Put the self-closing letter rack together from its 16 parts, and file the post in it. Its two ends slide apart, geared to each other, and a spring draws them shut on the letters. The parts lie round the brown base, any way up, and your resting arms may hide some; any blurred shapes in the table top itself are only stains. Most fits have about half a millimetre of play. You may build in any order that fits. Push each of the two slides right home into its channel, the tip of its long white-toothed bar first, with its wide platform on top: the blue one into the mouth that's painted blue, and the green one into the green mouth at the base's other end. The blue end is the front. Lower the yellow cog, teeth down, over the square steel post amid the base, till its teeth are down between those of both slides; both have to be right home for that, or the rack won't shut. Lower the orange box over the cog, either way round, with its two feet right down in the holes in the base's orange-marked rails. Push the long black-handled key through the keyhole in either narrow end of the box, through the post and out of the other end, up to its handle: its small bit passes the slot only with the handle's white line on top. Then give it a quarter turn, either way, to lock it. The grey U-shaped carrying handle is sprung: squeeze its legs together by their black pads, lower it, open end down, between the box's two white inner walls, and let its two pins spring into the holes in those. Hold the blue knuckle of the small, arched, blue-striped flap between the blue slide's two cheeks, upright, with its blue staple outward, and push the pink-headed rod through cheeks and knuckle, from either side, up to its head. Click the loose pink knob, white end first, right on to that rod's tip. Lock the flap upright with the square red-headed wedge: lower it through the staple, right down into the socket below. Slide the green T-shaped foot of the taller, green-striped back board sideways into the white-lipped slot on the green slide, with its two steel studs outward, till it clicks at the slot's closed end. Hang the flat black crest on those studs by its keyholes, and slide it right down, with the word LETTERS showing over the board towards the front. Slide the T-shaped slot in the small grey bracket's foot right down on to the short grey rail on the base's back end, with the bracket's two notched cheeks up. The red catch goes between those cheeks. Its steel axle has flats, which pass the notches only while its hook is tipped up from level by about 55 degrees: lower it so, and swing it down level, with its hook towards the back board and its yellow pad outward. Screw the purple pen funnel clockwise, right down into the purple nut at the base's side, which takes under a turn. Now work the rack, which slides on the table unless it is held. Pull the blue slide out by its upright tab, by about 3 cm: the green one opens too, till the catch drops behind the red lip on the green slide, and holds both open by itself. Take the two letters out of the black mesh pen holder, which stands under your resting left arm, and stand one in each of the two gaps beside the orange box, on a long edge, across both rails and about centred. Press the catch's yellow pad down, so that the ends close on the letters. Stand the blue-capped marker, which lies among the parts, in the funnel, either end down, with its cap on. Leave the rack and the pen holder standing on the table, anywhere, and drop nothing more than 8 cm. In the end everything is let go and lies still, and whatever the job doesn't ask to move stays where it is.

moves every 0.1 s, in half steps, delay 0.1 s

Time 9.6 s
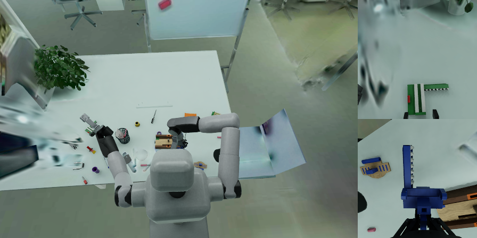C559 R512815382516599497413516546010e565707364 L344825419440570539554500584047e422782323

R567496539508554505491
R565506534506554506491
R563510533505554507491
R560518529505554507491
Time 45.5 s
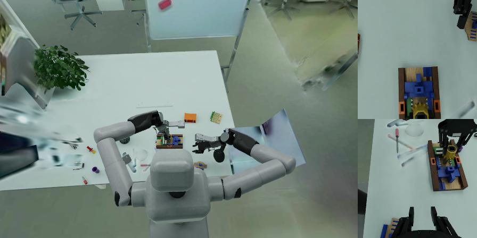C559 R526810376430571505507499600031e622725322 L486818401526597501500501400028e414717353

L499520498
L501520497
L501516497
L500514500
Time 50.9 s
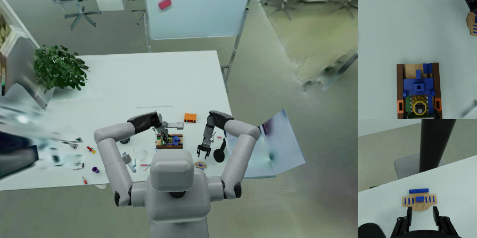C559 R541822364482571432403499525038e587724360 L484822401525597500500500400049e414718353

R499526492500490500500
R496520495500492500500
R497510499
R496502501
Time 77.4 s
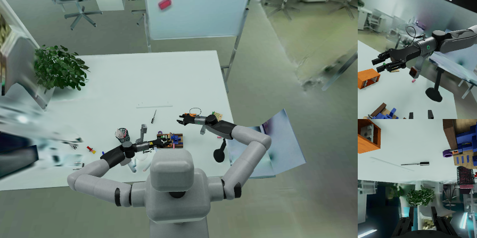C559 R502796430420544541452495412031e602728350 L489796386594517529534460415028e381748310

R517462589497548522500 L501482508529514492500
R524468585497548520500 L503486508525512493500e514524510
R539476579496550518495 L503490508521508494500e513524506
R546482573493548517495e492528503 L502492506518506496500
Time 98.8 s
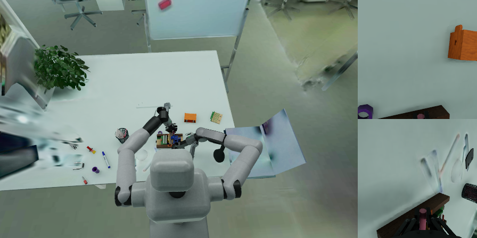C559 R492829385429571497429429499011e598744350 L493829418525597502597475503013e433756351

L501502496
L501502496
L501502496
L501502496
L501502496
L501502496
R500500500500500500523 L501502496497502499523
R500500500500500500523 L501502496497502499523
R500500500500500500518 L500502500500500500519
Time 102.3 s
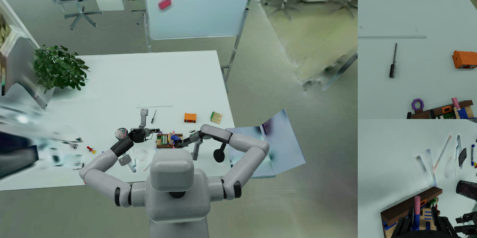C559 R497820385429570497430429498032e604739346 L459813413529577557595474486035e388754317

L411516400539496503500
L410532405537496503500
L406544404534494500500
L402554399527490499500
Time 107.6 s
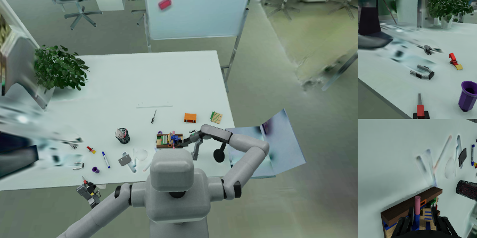C559 R497820385429570497430429498032e604739346 L349835327439537570575500566013e389741246

hold
hold
R501498504503500497500 L500488500
R505498507506500494500 L500476500
R518494525514500484500 L499456503501504502490
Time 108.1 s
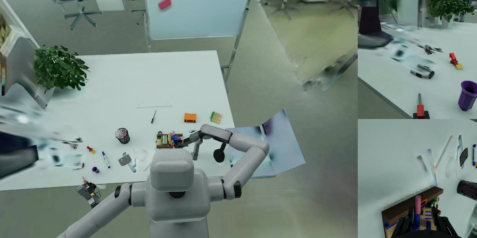C559 R498819385431572499428431497032e604738347 L349834327439538569575500566013e389738246

R532492542519500476500 L499444504501506502490
R543484561524500472500 L510434509501518504490e514448469
R551484571526500471500 L521428516501528508490e530450453
R554480578528500471500 L529422515503532514490
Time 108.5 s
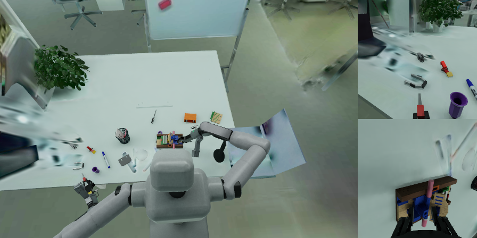C559 R506819394444583509417445489032e604734348 L352823329446537576581501558013e390731243

R557482581527500469500 L547420530504540516490
R550482573524500472500 L555422535507542521490e570502436
R544484563521500475500 L562422543511544526490e549506459
R532488548518500479500 L569434549512544528490
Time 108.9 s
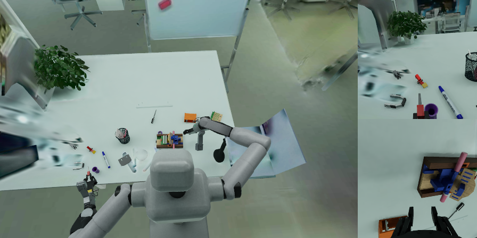C559 R519815411465590526407469480032e603730349 L366807337471528592596513526013e402728231

R524492536515500482500e494502506 L572440551515544529490
R512496521510500488500e495506504 L576450551517542530490e527546486
R502498510506500494500 L575456554519542534490e535568485
R497498503 L565454551523536534490
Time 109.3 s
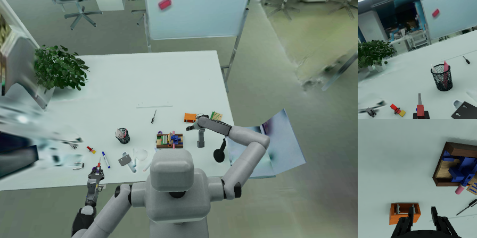C559 R523814416474591533404481479032e602729350 L383798346498515599594534496013e405734229

R496498499 L568456552525536534490
L569464549526534535490e512574515
L570466551528534537490e514582521
L565468549532530535490
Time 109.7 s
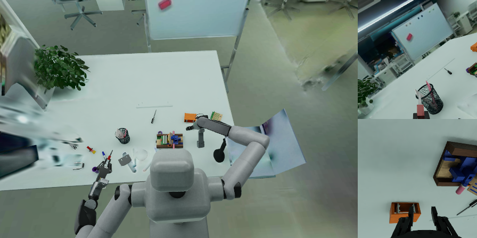C559 R522814416474591534404481478032e601729351 L398792356523501597578559481013e408748232

L566470548532530535490
L564472547532528535490
L563472545534526535490
L561474544536524534490
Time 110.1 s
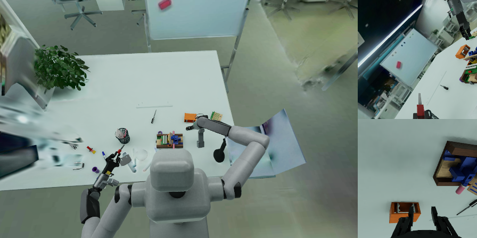C559 R522814416474591534404481478032e601729351 L411788363543492590558579480013e410762238

L559476545538524533490
L557476545538524533490e513574576
L557476545539524533490e478540574
L559482540539524533490
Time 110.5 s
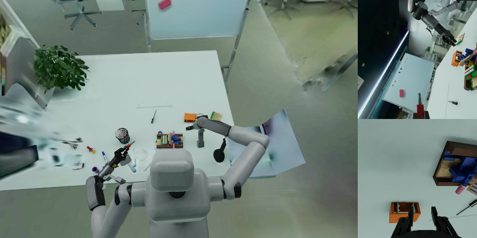C559 R522814416474591534404481478032e601729351 L425786371562484577532594494013e413777252

L560486538538524533490
L557486539539524533490e466512576
L555486540539524533490e442490576
L557494535538524533490
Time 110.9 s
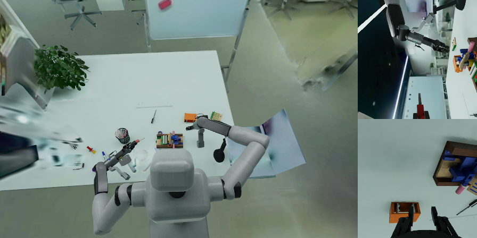C559 R522814416474591534404481478032e601729351 L437784379578482561509598518013e407780267

L558496532538524535490
L555498533539524533490e451474582
L553498534539524533490e458472583
L552506532538524535490
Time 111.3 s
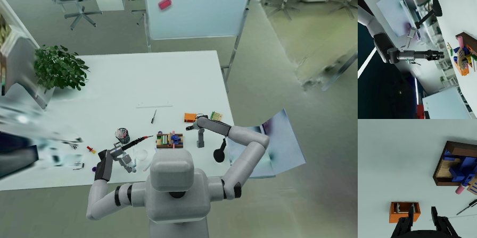C559 R522814416474591534404481478032e601729351 L449785385590488542491589545013e398777282

L550502533539522533490
L548504534539522533490
L548504534539524533490e488474579
L550506531539524533490e488466579
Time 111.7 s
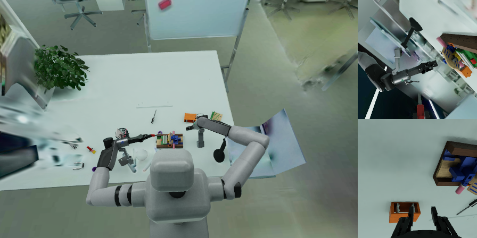C559 R522814416474591534404481478032e601729351 L462788392597503523481565573013e395774300

L544512529538524535490
L542516527538524533490
L544516529537524531490
L541520526535522532490e499460562
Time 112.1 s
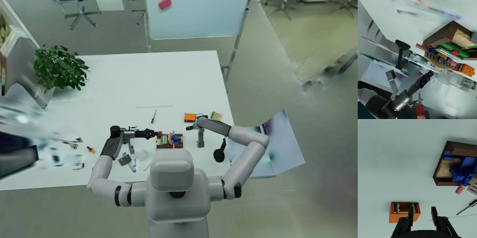C559 R522814416474591534404481478032e601729351 L471793397597524510482538591013e395768314

L538522522532520531490e493452558
L523530517528518530490
L520530514525518527490
L517528513521514522490
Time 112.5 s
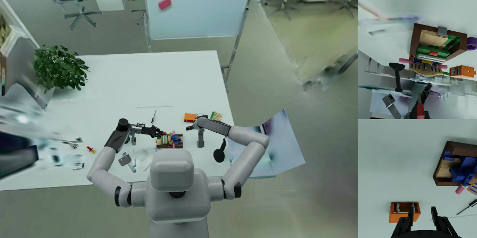C559 R522814416474591534404481478032e601729351 L477799400590543503490514598013e396762323

L516526509518512519490e498466529
L508522505512510515490e492462524
L499520503509508514490
L498516505508504510490
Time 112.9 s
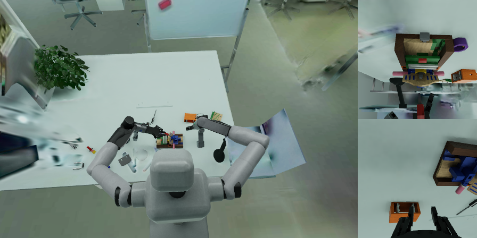C559 R522814416474591534404481478032e601729351 L480804401586551501496504600013e396758328

L499512503505502507490
L501504502e493478509
Le492478507
L492500503
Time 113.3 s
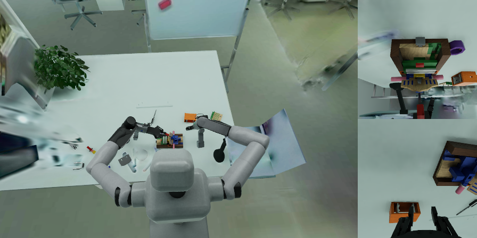C559 R522814416474591534404481478032e601729351 L480806401584554501498501600013e396756329

L496498501
L496498501
hold
hold
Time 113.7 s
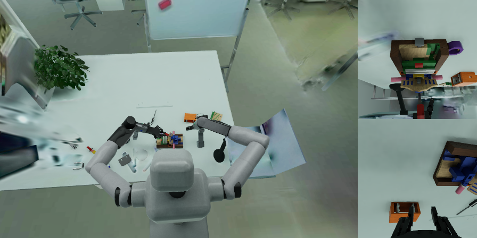C559 R522814416474591534404481478032e601729351 L480806402584555502497501600013e396755329

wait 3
L503502501
L507506502
L511510500
L513512500e502478516
L512514498e498472518
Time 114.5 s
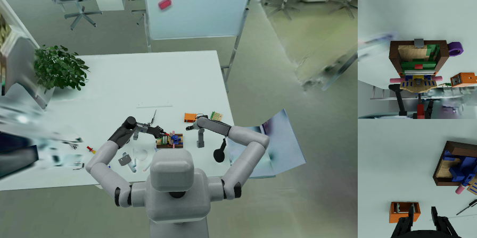C559 R522814416474591534404481478032e601729351 L482807402585553502497501600013e396754330

L504514501
L509508501499502509490
L515502499499502515490
L513500500502502512490e499464520
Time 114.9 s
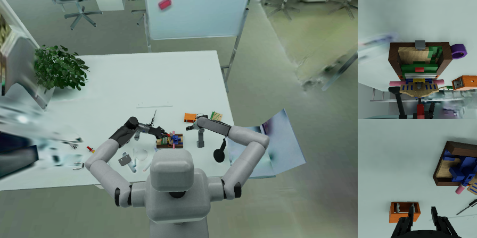C559 R522814416474591534404481478032e601729351 L483809402582558501497502600013e396751332

L513496500502502510490e499456522
L506498500500502519490
L513492500500502519490
L513492500500502513490
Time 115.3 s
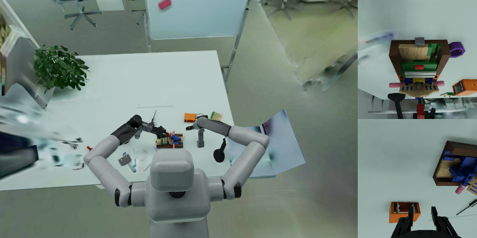C559 R522814416474591534404481478032e601729351 L485809402574567501497502600013e396743337

L513494500500502513490e508460523
L515496501502502516490e512452528
L515494501501504521490
L513494500500502513490
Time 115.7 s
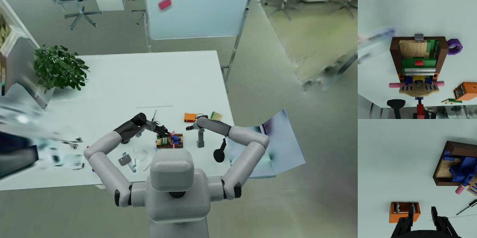C559 R522814416474591534404481478032e601729351 L487808402567574501497502600013e398738340

L515496499502502512490
L515498499500502517490e520460525
L520494497500502517490e528450530
L510496503503502514490
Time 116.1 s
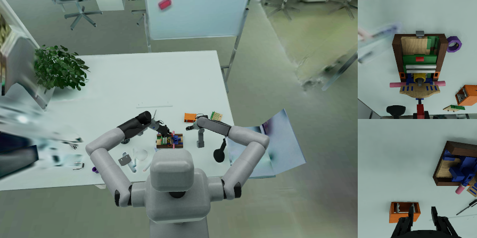C559 R522814416474591534404481478032e601729351 L490807402558581501497502600013e402732345

L511498500501502515490
L513500500500502517490
L519496500500502517490
L513498500500502513490e528466520
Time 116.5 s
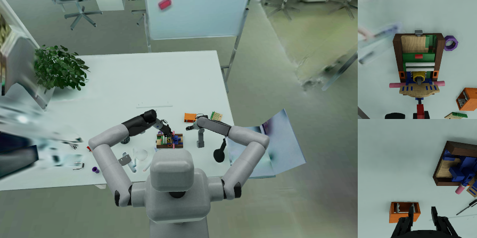C559 R522814416474591534404481478032e601729351 L491807402550587500497502600013e406727348

L513498500500502513490e530462519
L510500503500502519490
L516498503500502519490
L513498502500502513490
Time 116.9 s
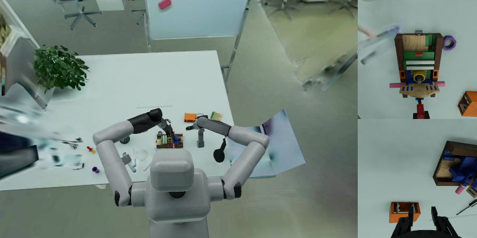C559 R522814416474591534404481478032e601729351 L494807402539592500497502600013e413722352

L511500500500502513490
L513502500500502517490
L517502500500502519490e551470518
L513500502502502512490e538472512
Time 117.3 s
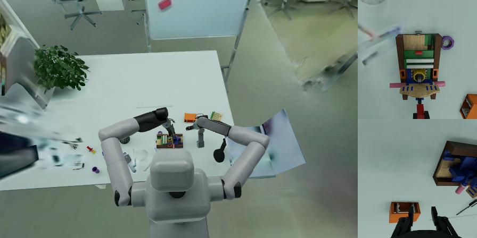C559 R522814416474591534404481478032e601729351 L496808402530595499497502600013e419719355

L503498503502502506490
hold
hold
hold
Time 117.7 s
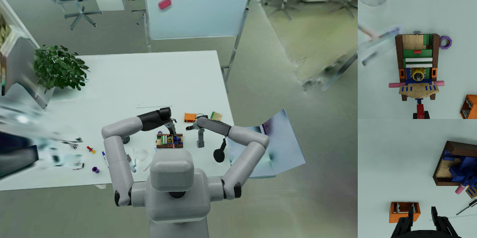C559 R522814416474591534404481478032e601729351 L496807402526596500498501600013e423716356

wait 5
L502506499
L502512499
L501518497
L499518498
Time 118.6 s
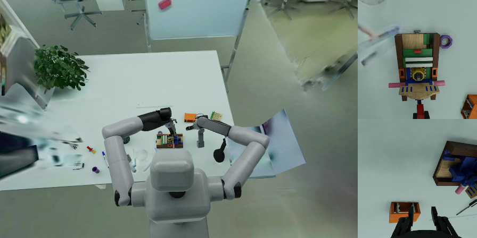C559 R522814416474591534404481478032e601729351 L497809402526596500498501600013e423717356

L500516500
L500516500
L500518500
L498516501
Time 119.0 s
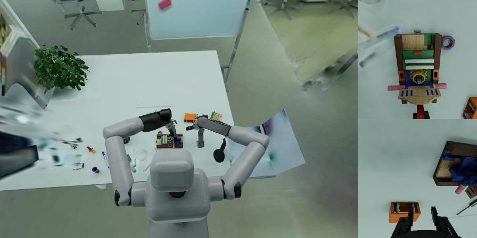C559 R522814416474591534404481478032e601729351 L497811402527596499498501600013e424718357

L497516499
L499516498
L499516498e507500502
L500510500e507496502
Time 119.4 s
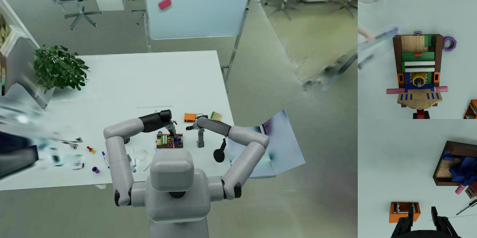C559 R522814416474591534404481478032e601729351 L497814402527596500498501600013e424719357

L497508499
L500500500
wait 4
L500500500500500500523
L500500500500500500523
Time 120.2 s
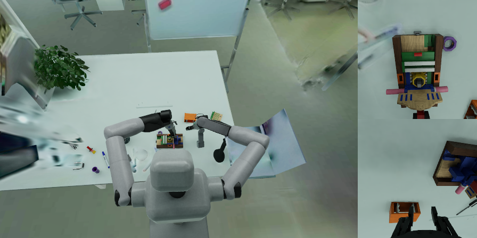C559 R522814416474591534404481478032e601729351 L497814402526596499498501600016e425719357

L500500500500500500519
L500500500500500500505
hold
hold
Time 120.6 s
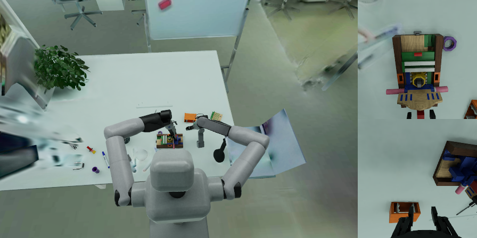C559 R522814416474591534404481478032e602729350 L497814402526596499498501600035e424718357

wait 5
R510494503 L496490499
R517488505 L494478500
R540472511506506498500 L492464503499496496500
R559458515510512498500 L492454503497492492500
R575446520515520499500 L497452503495482485500
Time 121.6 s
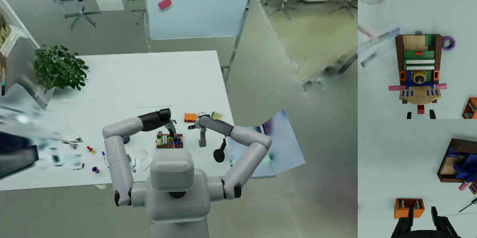C559 R527811417476590536404482480032e604728348 L496809402528596499496502600035e422717356

R584440521518526498500 L503456503494472479500
R576444517516524498500 L505460507490464472500
R567450514515520499500 L508462505487460469500
R555460512510514498500 L507466514488458468500
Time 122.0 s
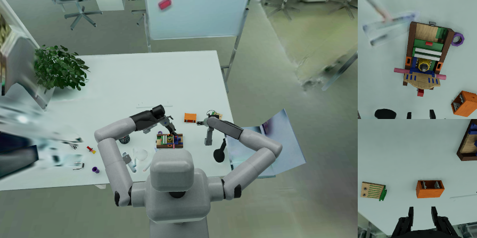C559 R544799421485585551401485495032e613725338 L497799403546589502473512595035e412720352

R546466511506510500500 L509470514488458466500
R535476509504506501500 L507480521488456466505
R525482506 L511488524490456465505
R513490502 L517498530491456465500
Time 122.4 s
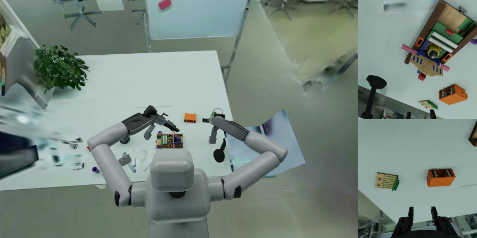C559 R551794423488583554401486499032e616724334 L500794408564576513449529581039e404729346

R507494502 L521506535491458465500
L528514537491458465500
L531518538492456467500
L535518532492458467500
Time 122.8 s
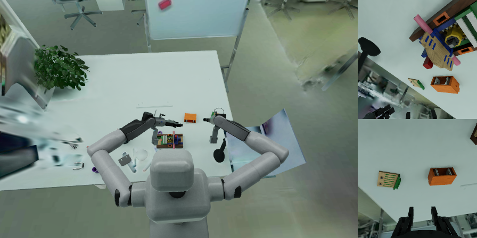C559 R552793423488583554401486499032e617723333 L506795417574559533436547561039e401741342

L536516529491458465500
L539514524489460464500
L537514521484462463500
L535510519483462464505
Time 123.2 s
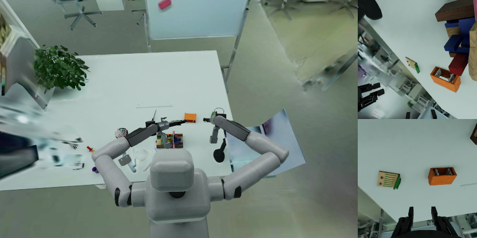C559 R552793423488583554401486499032e617723333 L513796424574542552436568537039e404753339

L530506519483462464505
L524504515482464462500
L520504514480464463500
L516504514478466463500
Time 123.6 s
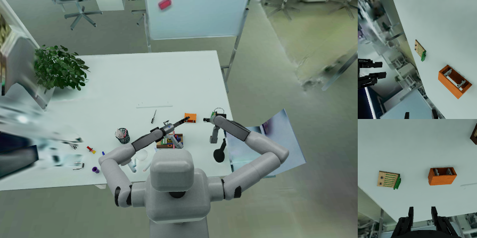C559 R552793423488583554401486499032e617723333 L517796429568531566448584514044e409762336

L513502512477466461500
L507504512476466462500
L503506509474466463500
L499506509474466465500
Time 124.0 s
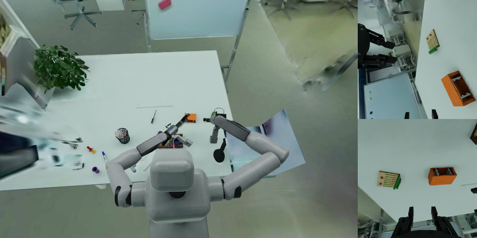C559 R552793423488583554401486499032e617723333 L518797432557526578473596489044e415772332

L499508509474468463500
L496510508473468461500
L495512508472468463500
L496514506472468463500
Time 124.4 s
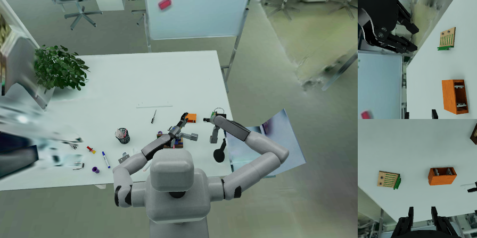C559 R552793423488583554401486499032e617723333 L517798435543528586508593465044e425781327

L496514506471468462500
L499516503471470462500
L499514503473470461500
L501516502472472459500
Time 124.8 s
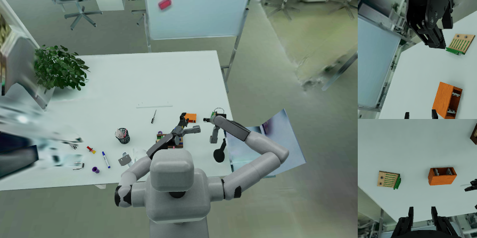C559 R552793423488583554401486499032e617723333 L516800436533534588537581454044e435786323

L503518503472472459500e555516482
L501518504476470458500e558512483
L504516505479470459500
L503528503479470459500
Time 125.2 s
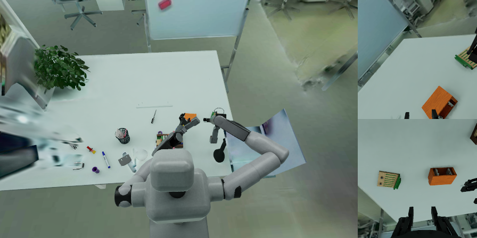C559 R552793423488583554401486499032e617723333 L516804437525541587571553454044e448789318

L503532503480468456500
L500540500481468460500e548500485
L499544498484468461500e515494505
L496544501489472470500
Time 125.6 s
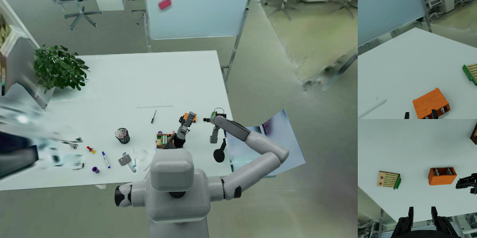C559 R552793423488583554401486499032e617723333 L516811438518546587593522469044e459790315

L496544501491474476500
L498546501493478479500
L497544503495480485500
L498540505496484489500
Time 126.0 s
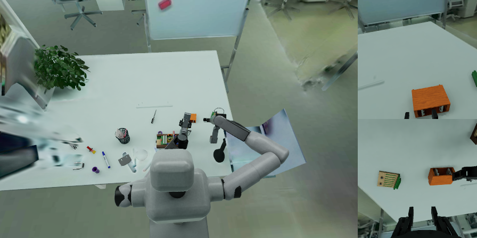C559 R552793423488583554401486499033e617723333 L515820438510548587599505486044e459789317

L498534507497488491500
L498524507498492494500
L498516507499496498500
L501506504
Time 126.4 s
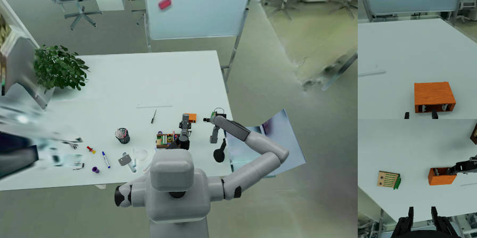C559 R552793423488583554401486499033e617723333 L515826439507549587600500492044e459787321

Le491496512
Le491496510
L495498504
L496500501
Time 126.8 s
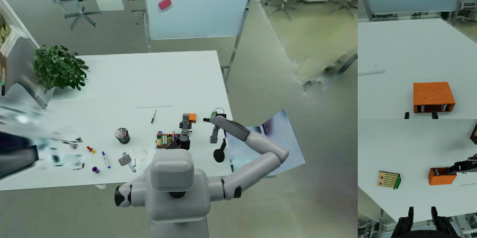C559 R552793423488583554401486499033e617723333 L516826439507549587600500492044e458786322

hold
hold
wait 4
L500512513
L501522521
